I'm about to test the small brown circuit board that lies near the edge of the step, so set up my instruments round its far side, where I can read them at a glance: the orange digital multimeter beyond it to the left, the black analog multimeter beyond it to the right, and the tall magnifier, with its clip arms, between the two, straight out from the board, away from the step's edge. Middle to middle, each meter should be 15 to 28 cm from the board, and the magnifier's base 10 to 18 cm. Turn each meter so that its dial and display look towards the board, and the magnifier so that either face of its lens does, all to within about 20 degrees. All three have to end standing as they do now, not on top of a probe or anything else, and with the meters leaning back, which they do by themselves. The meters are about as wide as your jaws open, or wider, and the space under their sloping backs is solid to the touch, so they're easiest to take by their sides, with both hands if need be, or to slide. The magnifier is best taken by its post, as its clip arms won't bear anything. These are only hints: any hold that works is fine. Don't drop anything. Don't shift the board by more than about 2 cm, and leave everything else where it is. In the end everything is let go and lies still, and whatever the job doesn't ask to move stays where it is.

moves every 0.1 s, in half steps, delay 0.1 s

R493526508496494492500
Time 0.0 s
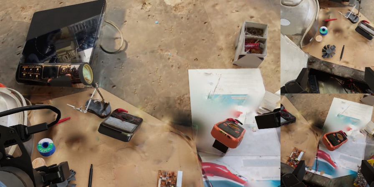C556 R572655342486588545596500529088 L445652307486587548596499529087

R489552515492488485500
R478594529488480473500
R474616536485474468500
R469636543485470461500
R469638543487468458500
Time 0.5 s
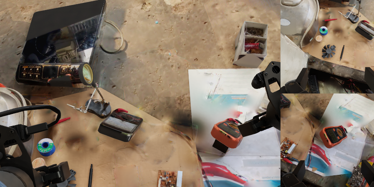C556 R568673347496593537590487542088 L445652307486587548596499529087

R469640543489468456500
R467640542492468455500
R472628539494472460500
R474616536497474463500
R481588527499482472500
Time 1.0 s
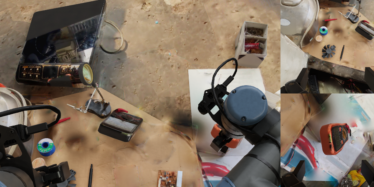C556 R561704357520593532569464563088 L445652307486587548596499529087

R484570522499484477500
R492534512500492487500
R496516505499496496500
hold
hold
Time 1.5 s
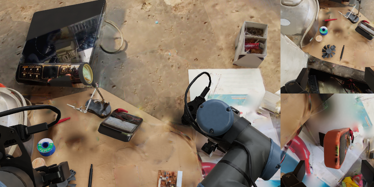C556 R558715360528590533558456569088 L445652307486587548596499529087

hold
hold
R506518506500496500500
R513536513
R519554519500494500500
R518558521
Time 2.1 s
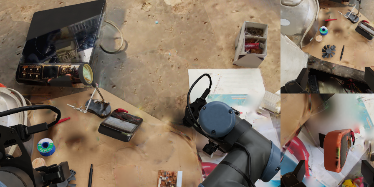C556 R560719362527590534557456570088 L445652307486587548596499529087

R517554518
R515548518
R511534512
R508524509
R503514503500498500460
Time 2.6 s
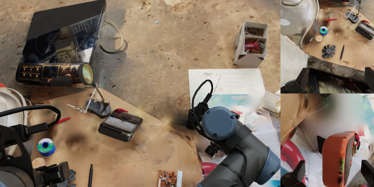C556 R563729366527590534556456571088 L445652307486587548596499529087

R503510503500500500460
R502504501500500500460
R502502501500500500460
R500498500500500500460
R498500499500500500460
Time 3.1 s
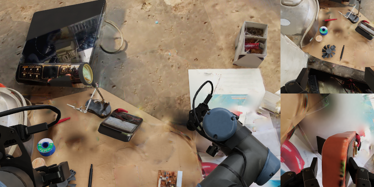C556 R563731366527590535555456571051 L445652307486587548596499529087

R498500499500500500460
R498500499500500500460
R500486500
R500472500
R499458502
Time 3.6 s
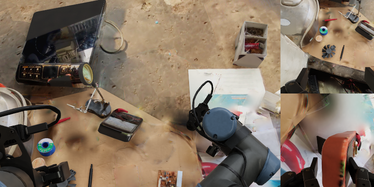C556 R563730366527590534556456571051 L445652307486587548596499529087

R499456502
R499470502
R499486502
hold
hold
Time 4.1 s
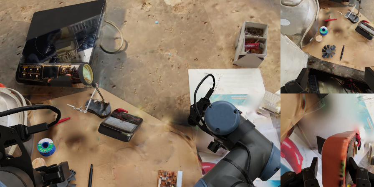C556 R563724366527590534556456571051 L445652307486587548596499529087

R482494523500504500490
R467492544500506500490
R441492577500512500490
R429494595500516500490
R415496611500520500490
R418500610501520498490
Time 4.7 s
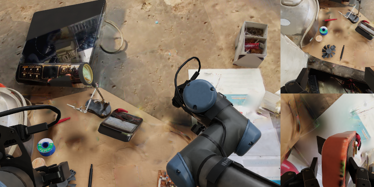C556 R554722378529590533560457567051 L445652307486587548596499529087

R422502603501518498490
R432504593500516500490
R443510578500514500490
R451516566500512500490
R467530542498508499490
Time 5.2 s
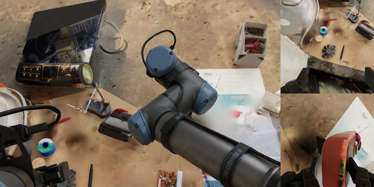C556 R535722402533590528570456557051 L445652307486587548596499529087

R481542525
R495540509
R499528504
R503514499
R503510499
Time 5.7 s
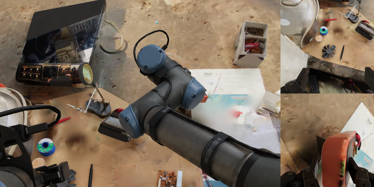C556 R532729407534590527571457556051 L445652307486587548596499529087

R500506500501502498535
R500506500501502498535
R502504501501500498535
R503502499500500500527
R503504499500500500516
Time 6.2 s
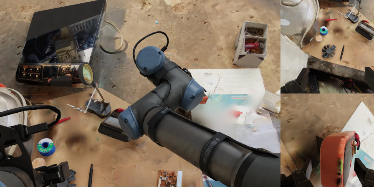C556 R532730407535590527571456555076 L445652307486587548596499529087

hold
hold
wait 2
R492478493 L505476491
R481456487 L508452484
R461424472500496500500 L513418473
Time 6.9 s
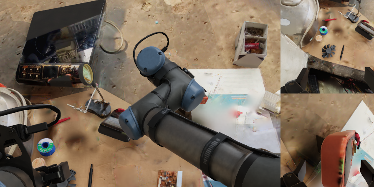C556 R531728406535590527571456555086 L445650306486587547596499529087

R449412464500494500500 L517402468
R425418446499484502500 L521390463
R407436436499476502500 L519390462
R393456423500468500500 L516398463
R389468421500468500500 L515406467
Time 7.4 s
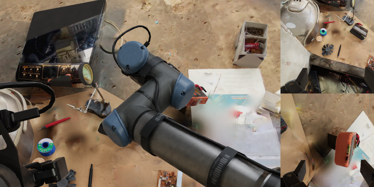C556 R516712395531590530565457563086 L449627298486587548596499529087

R388482419502468501500 L513426475
R386490418500468500500 L511440480
R388504419500468500500 L506470489
R389512421500468500500 L503488497
R403522430500470500500
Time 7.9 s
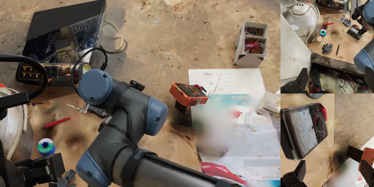C556 R490710377523590537546456577086 L452613293486587548596499529087

R415526438500474500500
R437528454500480500500
R449524462500486500500
R473514481500492500500
R487506489
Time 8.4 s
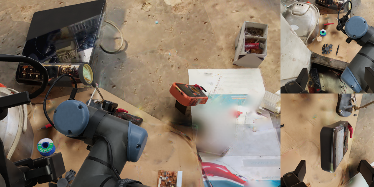C556 R474715365516590541533456584086 L452613293486587548596499529087

hold
hold
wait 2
R503522509
R508542520
R512564529
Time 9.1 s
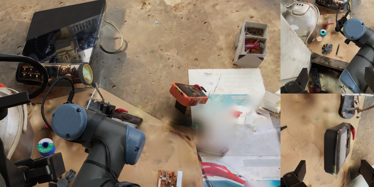C556 R473717366515590541532456584086 L452613293486587548596499529087

R513570532500502500500
R512566529
R510558527
R508542520
R506532515
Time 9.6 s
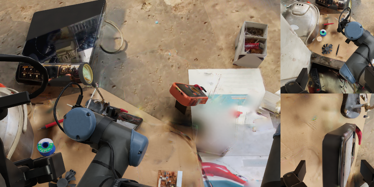C556 R476731372516590541533456584086 L452613293486587548596499529087

R504518508500500500460
R501512504500500500460
R501506503500500500460
R502504501500500500460
R500502500500500500460
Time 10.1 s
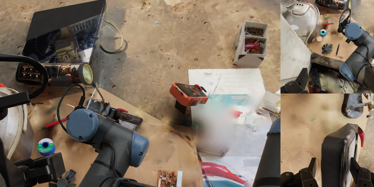C556 R476734373516590541533456584055 L452613293486587548596499529087

R501502498498500499460
R500502500498500499460
R500502500498500499460
R500488500
R500474500
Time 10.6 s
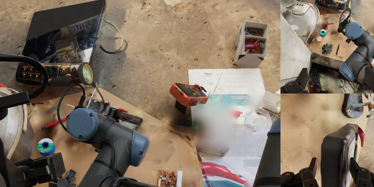C556 R476734373516590541533456584054 L452613293486587548596499529087

R500460500
R497454501
R499468502
R497482501
R499496502
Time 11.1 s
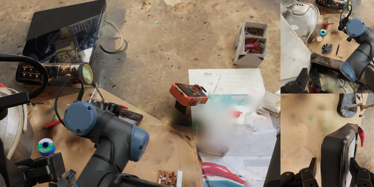C556 R477727373516590540533457584054 L452613293486587548596499529087

R499496502
R499496502
R499496502
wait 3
R516498497502488501490
R533498494502476501490
R564498490500456500490
R580498486500446500490
R595496487500436500490
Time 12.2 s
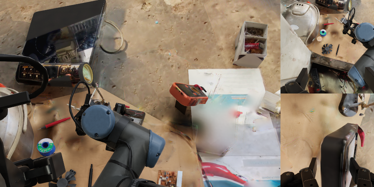C556 R484727372508590543517456588054 L452613293486587548596499529087

R599498488501434498490
R601498493501432498490
R601500495500432500490
R597498498500432500490
R597500500498432499490
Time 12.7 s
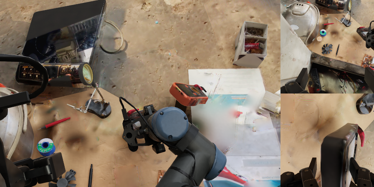C556 R506726370485590541469456584054 L452613293486587548596499529087

R596500504500432500490
R594500508500432500490
R592500509500432500490
R589502510500432500490
R586502513500432500490
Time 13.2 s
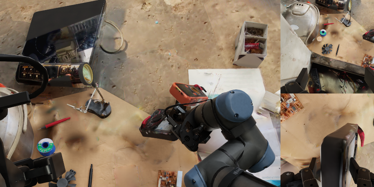C556 R526725372467590529433456560054 L452613293486587548596499529087

R584504515500432500490
R579502515498432499490
R577504517498432499490
R572504517500432500490
R572504519500432500490
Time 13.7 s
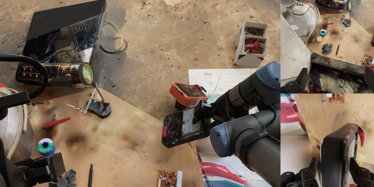C556 R547725376457590505411457511054 L452613293486587548596499529087

R566504517500432500490
R564506517498432499490
R554506514499438502490
R550506514499444502490
R541506509500452500490
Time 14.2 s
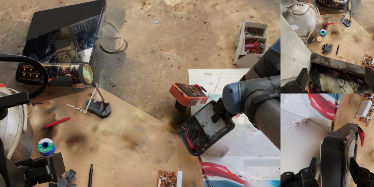C556 R562726380460590483417456464054 L452613293486587548596499529087

R537506510498456499490
R528510505498466499490
R522516505498472499490
R515530501500482500490
R508542501500488500490
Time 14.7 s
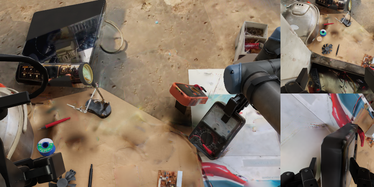C556 R569728381467590472432456442054 L452613293486587548596499529087

R504540499
R501530498
R501514498
R499510497
R501506498498500499532
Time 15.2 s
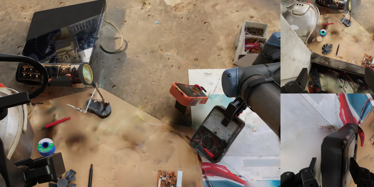C556 R570733382468590471434457439054 L452613293486587548596499529087

R499508497498500499532
R501506498498500499532
R499506497500500500524
R501504498500500500512
R499504497
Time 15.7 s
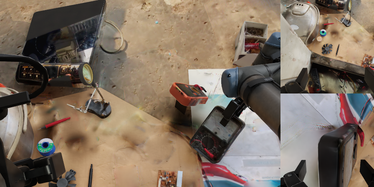C556 R570734382468590471434457439085 L452613293486587548596499529087

hold
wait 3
R508478507
R516454516
R515432526503500497500
R507428530506500494500
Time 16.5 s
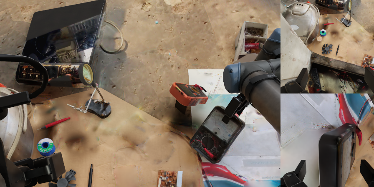C556 R571729383468590471434457439086 L452613293486587548596499529087

R469442532517502480500
R436458534526504471500
R393474537537506457500
R380476539543506453500
R367478541547506448500
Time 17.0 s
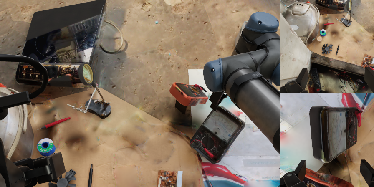C556 R559719391488599489426483435086 L452613293486587548596499529087

R369476541547506448500
R378480538541506452500
R389480535535506457500
R418486526526504466500
R434488521522504471500
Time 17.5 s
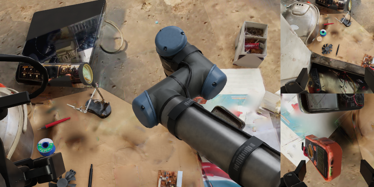C556 R531714400526594521426533442086 L452613293486587548596499529087

R467496510511502485500
R484498505504500493500
hold
hold
hold
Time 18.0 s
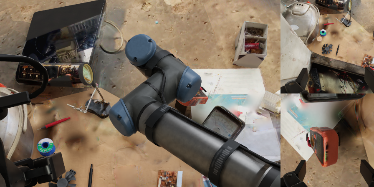C556 R525713401535590527429544445086 L452613293486587548596499529087

hold
R509520505500506500500
R518540510500510500500
R525560514500512500500
R527566515500508500500
R525562514
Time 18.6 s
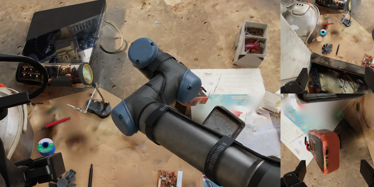C556 R528720403536590525426544449086 L452613293486587548596499529087

R523554514
R516538509
R513528506
R508516502500500500460
R506510502500500500460
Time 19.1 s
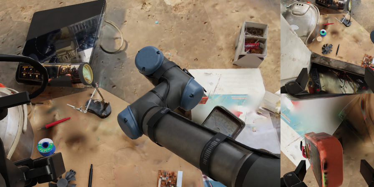C556 R532730406537590525426544450085 L452613293486587548596499529087

R502504501500500500460
R500502500500500500460
R500502500500500500460
R501504498500500500460
R501504498500500500460
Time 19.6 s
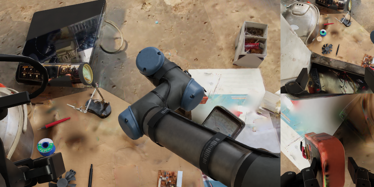C556 R532731406537590525426544450051 L452613293486587548596499529087

R501502498500500500460
R501488498
R501474498
R501460498
R499452502
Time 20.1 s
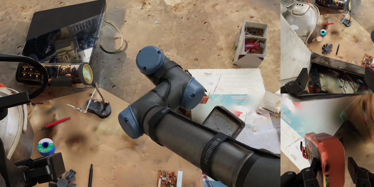C556 R532729406537590524426544450051 L452613293486587548596499529087

R499468502
R499482502
R499496502
R499496502
R499496502
R499496502
R499496502
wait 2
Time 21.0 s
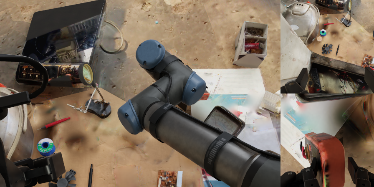C556 R532724406537590525426544450051 L452613293486587548596499529087

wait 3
R481498481500512500490
R463496465500524500490
R429494439500542500490
R412498427498550499490
R390500418498560499490
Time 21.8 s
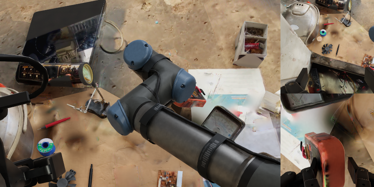C556 R524722399540590518418544464051 L452613293486587548596499529087

R383500420498564499490
R377502426500568500490
R376502430500568500490
R378506441500566500490
R381506446498564499490
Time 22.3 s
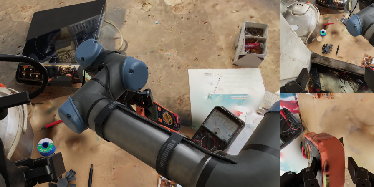C556 R500721384544590498410544505051 L452613293486587548596499529087

R394508459498556499490
R402508464498550499490
R420514474500542500490
R428520476500536500490
R454534485498522499490
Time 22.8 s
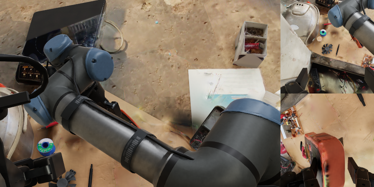C556 R474722374538590479422543545051 L452613293486587548596499529087

R473544491498512499490
R493540496
R497530497
R499516496
R499512496
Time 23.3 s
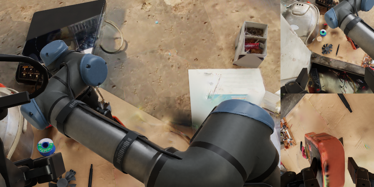C556 R469729373536590476426543551051 L452613293486587548596499529087

R501508496499500497535
R501508498498500499535
R501508498498500499535
R499506497500500500527
R501506496501502498515
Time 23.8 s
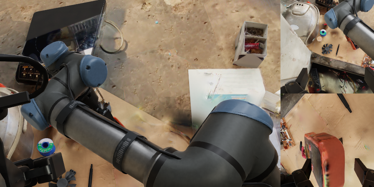C556 R469730373536590475426543551076 L452613293486587548596499529087

R501504496
hold
hold
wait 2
R492480506
R483458513
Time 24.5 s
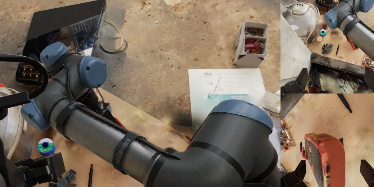C556 R469730372536590475426544552086 L452613293486587548596499529087

R477424526503494497500
R476406534506490494500
R489390553520470485470
R503390566531456476470
R510398571543442472471
